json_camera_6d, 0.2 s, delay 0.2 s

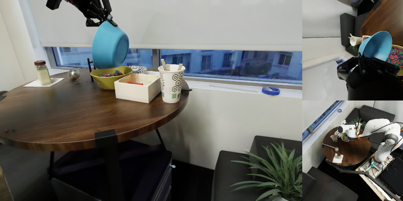R -130 -257 580, 76 65 3, -57 65 51, 4. Camera 253, -3 -91 -42
{"arm": {"position": [-0.130, -0.257, 0.580], "rotation": [-0.311, 0.401, -0.862, -0.571, 0.646, 0.506], "gripper": 0.004}}

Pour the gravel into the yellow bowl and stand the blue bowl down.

{"arm": {"position": [-0.124, -0.216, 0.535], "rotation": [-0.311, 0.408, -0.858, -0.820, 0.341, 0.459], "gripper": 0.000}}
